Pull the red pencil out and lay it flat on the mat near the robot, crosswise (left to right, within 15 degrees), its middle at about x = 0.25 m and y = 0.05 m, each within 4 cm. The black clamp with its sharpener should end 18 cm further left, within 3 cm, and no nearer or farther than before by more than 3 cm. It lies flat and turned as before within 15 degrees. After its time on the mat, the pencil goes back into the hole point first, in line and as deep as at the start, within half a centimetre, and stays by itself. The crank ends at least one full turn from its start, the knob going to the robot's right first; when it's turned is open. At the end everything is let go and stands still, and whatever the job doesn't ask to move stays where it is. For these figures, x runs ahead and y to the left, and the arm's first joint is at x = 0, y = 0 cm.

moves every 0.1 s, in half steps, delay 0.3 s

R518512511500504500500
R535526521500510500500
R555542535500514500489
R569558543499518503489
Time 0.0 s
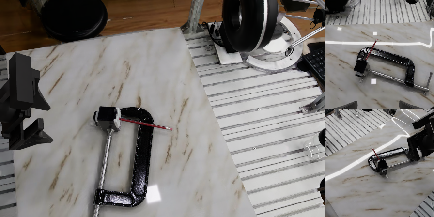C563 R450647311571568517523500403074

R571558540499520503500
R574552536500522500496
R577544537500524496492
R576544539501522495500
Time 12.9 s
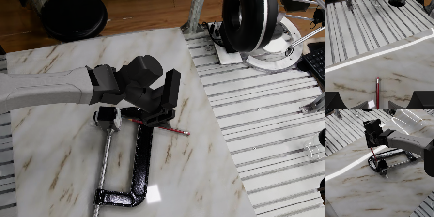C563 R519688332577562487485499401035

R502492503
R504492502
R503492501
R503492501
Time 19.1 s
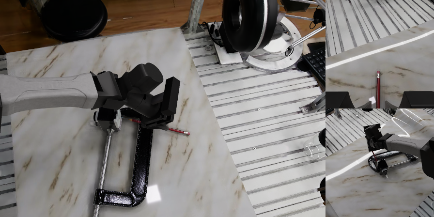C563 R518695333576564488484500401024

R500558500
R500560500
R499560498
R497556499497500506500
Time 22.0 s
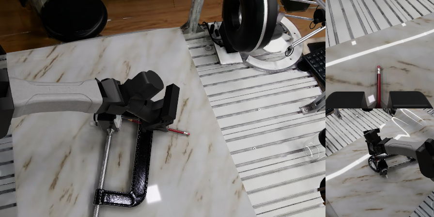C563 R518704333574566488484499401005

R500494500
R500494500
R500494500
R500494500
R500494500
R500494500
R500494500
R500494500
R500496500
hold
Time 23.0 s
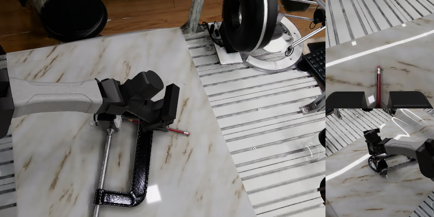C563 R518704333575565488485499401005

hold
hold
hold
R498472501502500496495
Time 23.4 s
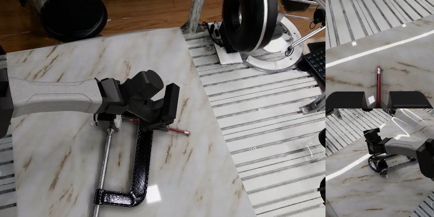C563 R518703333575565488485499401005

R500444504504500491495
R500400507507500484495
R502370511510500478495
R502356511511500475495
R501360513511498475495
R486378515510492478495
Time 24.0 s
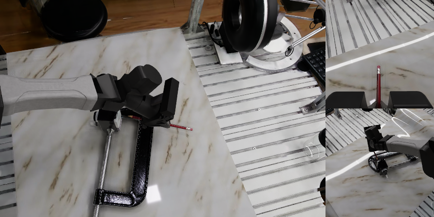C563 R519693333578561489485502401005

R471394517508484482495
R445442513504470486495
R429478513501458490495
R448504514500462496495
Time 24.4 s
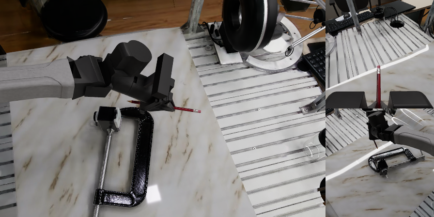C563 R519667333587549493486510401005

R453514515500458496495
R451518512500454493495
R455520503500462496495
R453512499499458494495
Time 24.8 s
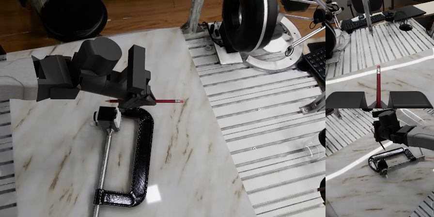C563 R506660334588547507503510401005

R452502505499452491495
R459506505500462493495
R452510505499458494495
R444512507499452494495
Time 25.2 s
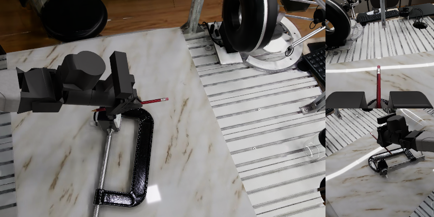C563 R497663333585548523521509403005

R425524502498446497495
R418524499496442498495
R419520500497440495495
R417522504497438495495
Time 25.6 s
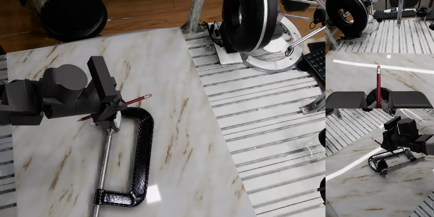C563 R487664332579547539540508409005

R410528504496436498495
R404536502495436503495
R396542500492436507495
R391548499492436509495
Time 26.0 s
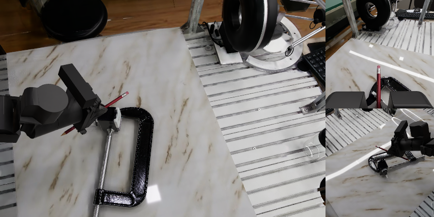C563 R475664330568545558563505423005

R385552497493438511495
R381554495494438513495
R377554495495438515495
R376550493495438515495
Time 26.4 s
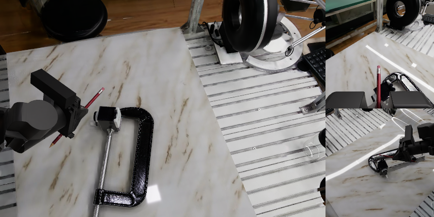C563 R462665329551546573583499444005

R403542496499454514495
R405536495498456513495
R404530493499454510495
R420524493499462510495
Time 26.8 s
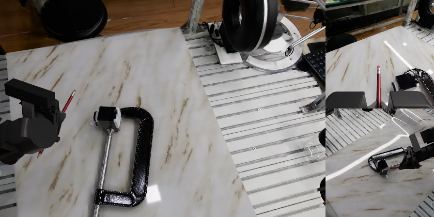C563 R448669327528550582595498469005

R423534494501462509495
R426546492500462507495
R436550493501466509495
R443576494501470513495
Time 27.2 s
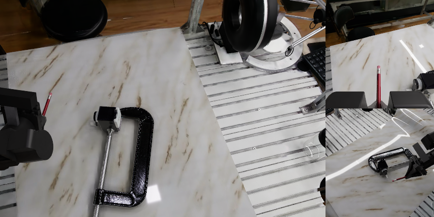C563 R435673326510552585599499489005

R449596495502474515495
R456592495503480517495
R466588494502484515495
R478580494502486511495
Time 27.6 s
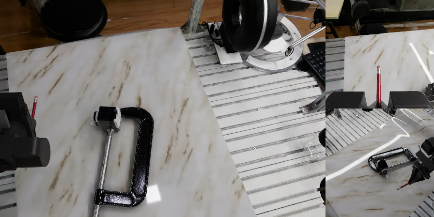C563 R428678325497553584600496506005

R484572496501490509495
R486568496501494509495
R495562496
R500552496
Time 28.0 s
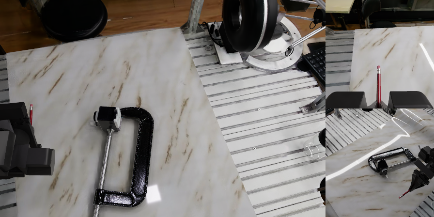C563 R424688325487553584599500515005

R501550495
R501548495
R500552496
R497546495500500507495
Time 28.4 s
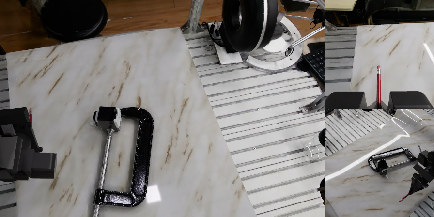C563 R422693325485552584598500518005

R497544495500502507495
R497544495499502505495
R497546495500502507495
R495548496500502507495
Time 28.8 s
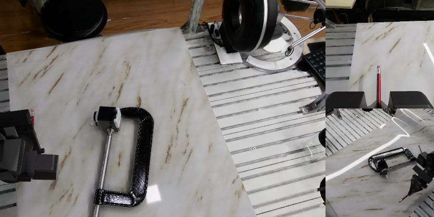C563 R423696325485552584598500518005

R495544496500502507495
R495536496500502507495
R495532496500502507495
R495530496501502509495
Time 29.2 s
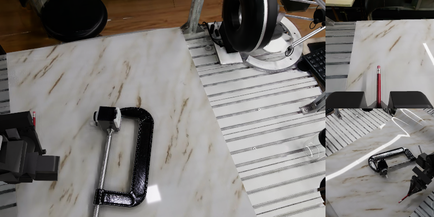C563 R423699325485552584598499518005

R495530496499502510495
R493530495499502510495
R495522496500502507495
R496514498
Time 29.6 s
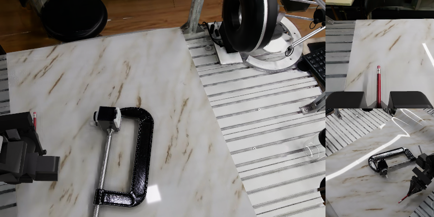C563 R423700325485552584598499518005

R499506498
hold
hold
hold
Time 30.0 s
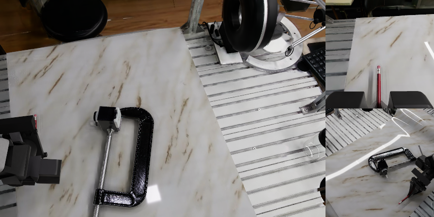C563 R423703325484552584598502517005

hold
R498504501
R500508500
R499506498
R500504500
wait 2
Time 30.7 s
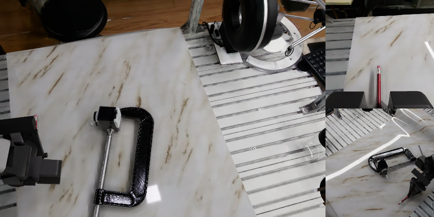C563 R423704325484552584598502517005

R500504500
R500508500
R500508500
R500508500
R500508500
R500508500
R500506500
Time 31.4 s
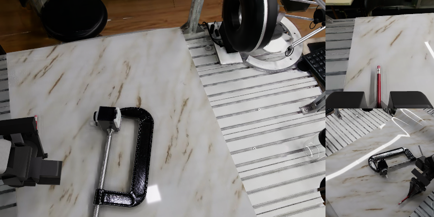C563 R423704325484552584599502517005

R500506500
R500506500
R500506500
R500506500497498499514
R500506500497498499513
R500506500497498499512
R504508500
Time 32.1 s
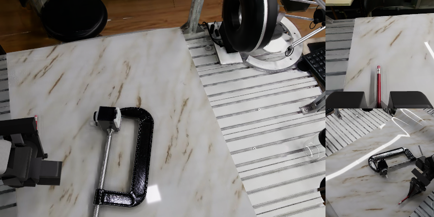C563 R423704325485551585599502517005

R506508499
R506508499
R504484500
R504460500
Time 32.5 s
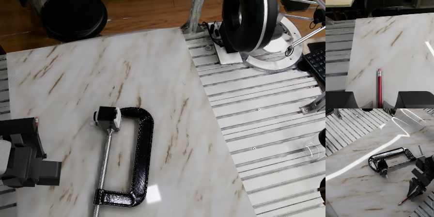C563 R422704325484551585599504516018

R514424504496506498512
R522388506494514497512
R535382512493530500511
R534398515492540507500
R529432518491548517508
R536454518488554516505
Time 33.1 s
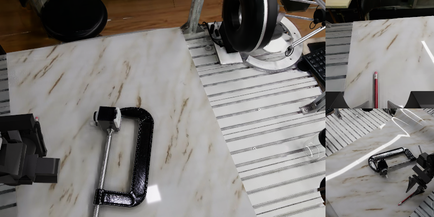C563 R425696324490552585599500512032

R540466516489556513507
R542468517490558510500
R547468514489560509506
R550466515491560508500
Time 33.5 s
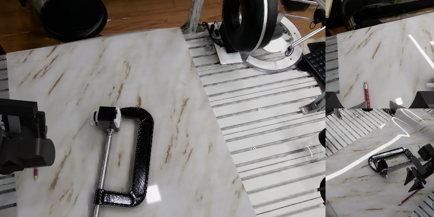C563 R429687327505556582599505491040

R549464513491562505506
R546466512491562505500
R544464512491562505507
R544464509491562505500
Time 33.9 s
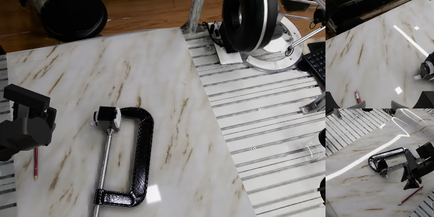C563 R435685329521563575593509465046

R546458508492564502506
R554450510493564500500
R558444513494564497506
R558446513494562497500
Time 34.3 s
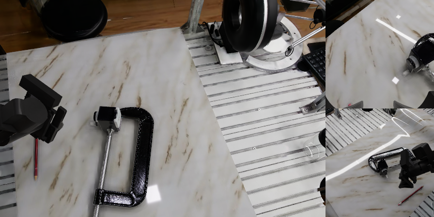C563 R440685331536570562580511441053

R554458510492562502507
R549466509491562505500
R542470506491562508506
R532472503490562510500
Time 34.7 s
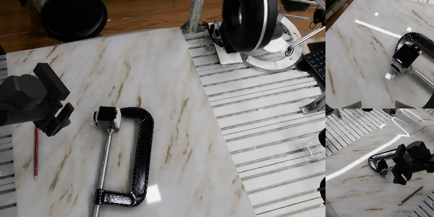C563 R447680333551572547561507421060

R528480500489562513506
R526484497488562516505
R527494494488560516506
R524500489490554515500
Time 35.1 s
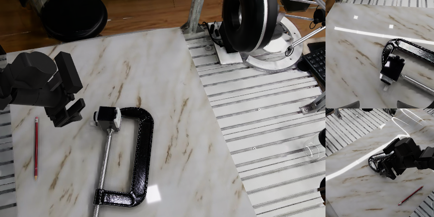C563 R456677337561574529538505407067

R514504488492546514500
R505506488493534511500
R499502491494526510500
R499500494495518507500
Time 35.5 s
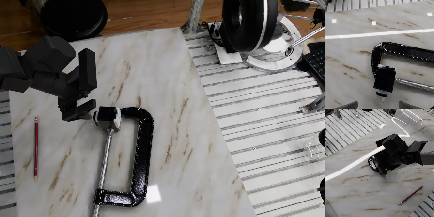C563 R464677338563577509512503401073

R501498497497516506500
R501496497497514506500
R503496498497512506500
R502494496499512505500
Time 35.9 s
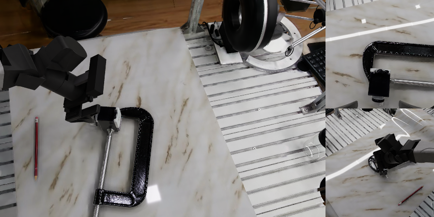C563 R467680337561579500499501400073

R496492498499508505500
R492490498499506505500
R490486499498504504500
R492486498
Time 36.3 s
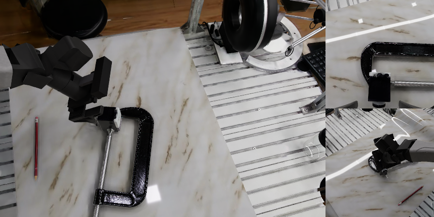C563 R469682337560580497494500400073

R492486498
R492486498
R492488498
R492492498
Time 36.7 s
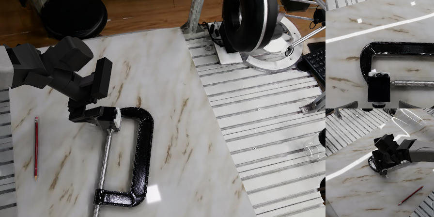C563 R468682337560580496493500400073

R491498496
R495498499
hold
R501496502
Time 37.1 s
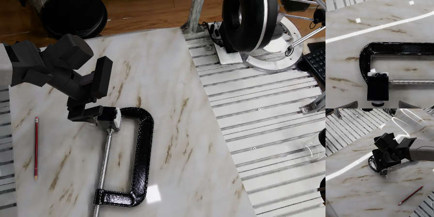C563 R468680336559581495492500400073

R502496503
R502496503
R502496503
R502496503
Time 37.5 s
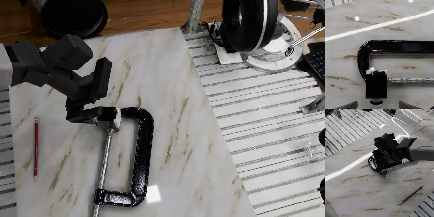C563 R467681336558581494492499400073

R502496503
R502496503
R502496503
R502496503
R502496503
R502496503
R504496502
R503496501
R503496501
R514512501
R525528504
R536542502502500499494
R539556500500500500494
R538560499
R534550494
R533540493501498502495
R531532494500498500495
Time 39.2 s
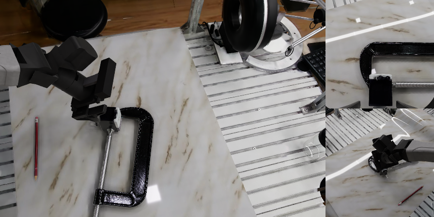C563 R470684338559581495492499400065

R529530495
R525532495
R521534492
R521536492
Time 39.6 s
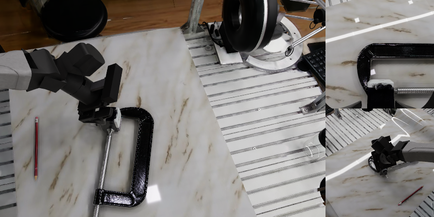C563 R474688337559580494491499400060

R518534492
R515528494
R510524494
R510520494
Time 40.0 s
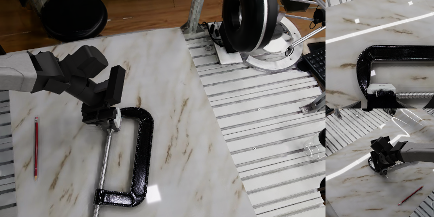C563 R475690337560580494491499400061

R510522494
R509522495
R506520494
R502514496
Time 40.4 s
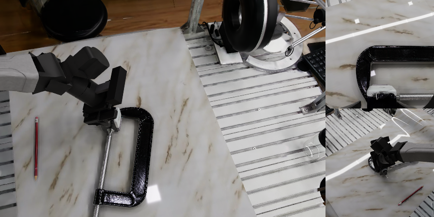C563 R476691337560580494491499400061

R500506500
hold
hold
hold
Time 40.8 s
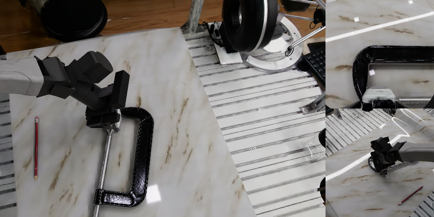C563 R477694336559581494492499400061

hold
R497502499501500502460
R499500498501500502460
R499500498501500502460
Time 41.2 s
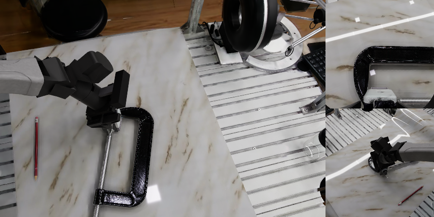C563 R477694336559581495492499400061

R498500501500500500460
R497500499498500501460
R497500499498500501460
hold
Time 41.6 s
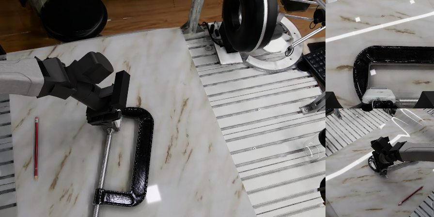C563 R477694336559581495492500400041

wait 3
R498482501500500500490
R498464501499500498490
R498446501500500496490
R498428501499500494490
R499410503499500491490
R501392506499500487490
R500392532497502483490
